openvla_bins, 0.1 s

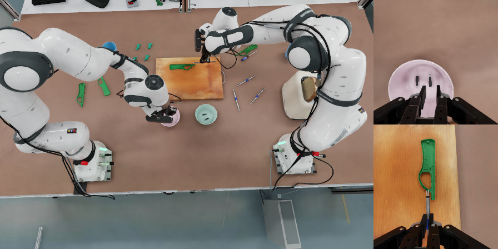R 90 -374 1216, -28 33 90, -3 -94 33, 9. L -117 -49 1121, 2 33 94, -100 -7 4, 22. Camera 1098, -1 -33 -94

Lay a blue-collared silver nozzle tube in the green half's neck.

128 128 128 128 128 128 0 128 128 128 128 128 128 64
